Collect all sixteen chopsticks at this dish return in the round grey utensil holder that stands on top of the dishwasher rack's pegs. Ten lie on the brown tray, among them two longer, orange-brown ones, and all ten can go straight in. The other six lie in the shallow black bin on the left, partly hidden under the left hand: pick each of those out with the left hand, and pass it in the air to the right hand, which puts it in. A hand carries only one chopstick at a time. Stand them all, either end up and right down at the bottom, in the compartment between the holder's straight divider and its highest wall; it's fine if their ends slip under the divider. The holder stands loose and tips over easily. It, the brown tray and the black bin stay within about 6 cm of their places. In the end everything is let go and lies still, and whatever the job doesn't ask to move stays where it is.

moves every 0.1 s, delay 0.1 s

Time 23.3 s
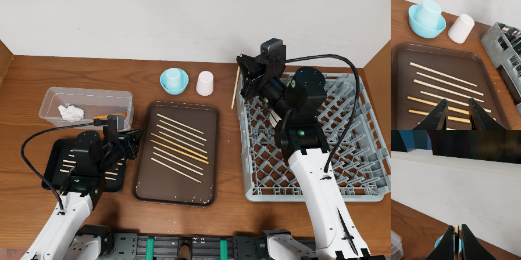C564 R532612358446506584584503554005 L462674334549542576583450474017

R541447501503506497496 L435508490479462497500
R543457507501505497496 L435510489479462497500
R546470513499505497496 L435513488480461497500
R547474515499504497496 L435515487480460497500
R547480517499503497496 L436520486480459497500
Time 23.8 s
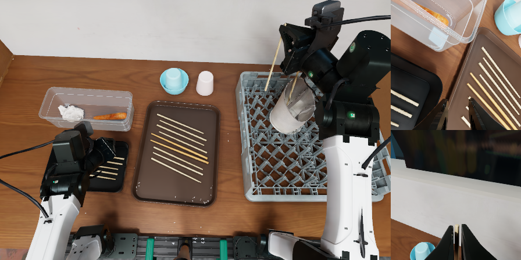C564 R552593362458507591591500542005 L437681328515568572579448532017

R547484519500502497496 L436521484480458497500
R543491519500501497496 L436521483481457498500
R538497518499500498496 L437521481481456498500
R529500513499499498496 L441527479480458498500
R524499510 L445533477478460497500
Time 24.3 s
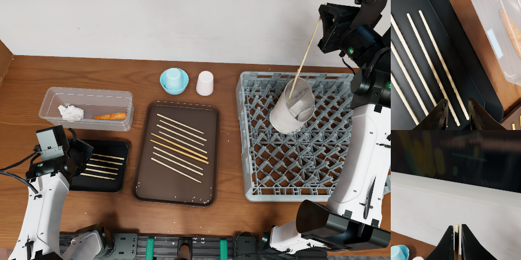C564 R573589372466510594594499534005 L414692322487587548546462580017

R515498505 L462540478477471497500
R510498502500498499496 L478544479478481496500
R503499498 L491535484483490497500
R501499497 L495524487488493498500
R500499496 L495510492493496500500
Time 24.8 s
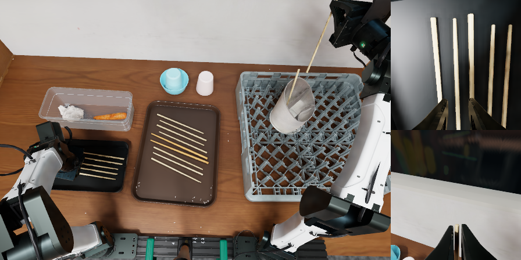C564 R579589375467511594594498534005 L404708316483597517519487597017

R500500496 L495503494496497501500
R500500496 L495500495497497501500
R500500496 L495499494498497501500
R500499497 L496500494498497501500
R500499498 L496500494498498501500
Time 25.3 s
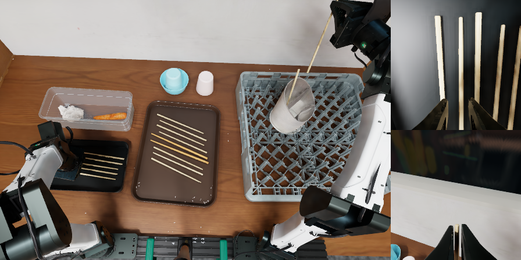C564 R579589375466511593594498534005 L403710316484598514518489598017

R500498498 L497500495
L498500497
hold
hold
hold
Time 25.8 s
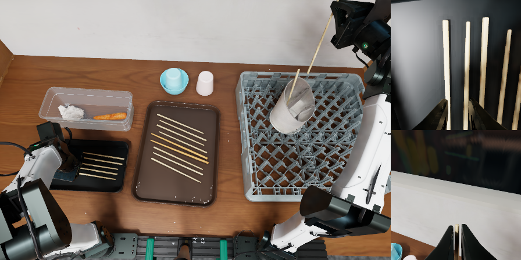C564 R579588374465511593593498535005 L402710315483598512516490598017

hold
R500505500 L501503499498500500500
R500509500 L501507497497500499500
R500524500 L503513495495499498500
R499533497 L504517494493500497500
R497543493 L505517493493500496500
R496549492 L505516494494500497500
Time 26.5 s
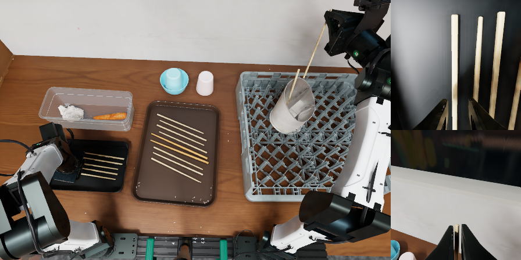C564 R580598376465511593593498535005 L403714313485599506515496599017

R498553491 L504512496495500497500
R500555490 L504511496496500498500
R501553488 L503507498
R502550486 L503505498
R501544486 L503505497
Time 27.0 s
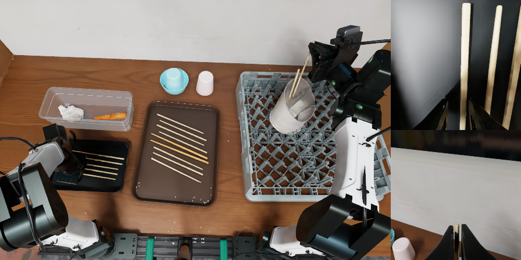C564 R580621374466511593594498535005 L404717311487599501515501599017

R501541486 L503505497
R500535487 L503505498
R499531488 L503505498
R498522490 L503505497
R497516491 L502505497
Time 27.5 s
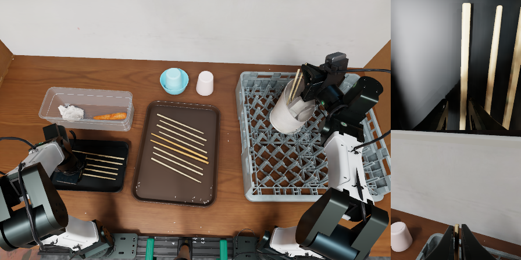C564 R582637372466512593594499535005 L404717311487599501515501599017

R497509492501499500514 L502505497498501499483
R497506493501499500508 L503505497498501499483
R497503494 L502498498500501500500
R497502495 L501493499502501501500
R497499494 L498476505509500504500
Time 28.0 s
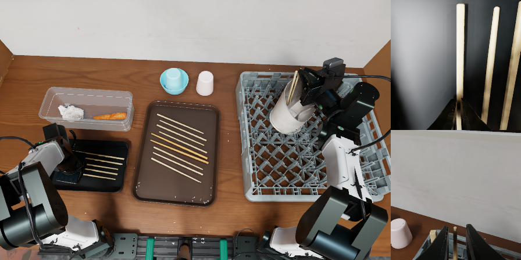C564 R582640371465511593594498535013 L403717312487599501515500599003

R497496494 L496458511516500508500
R498485493 L498436519526503512498
R499477491 L501425522531506513498
R498460489 L524438521528519509498
R497445488505500498500 L544454521525530506498
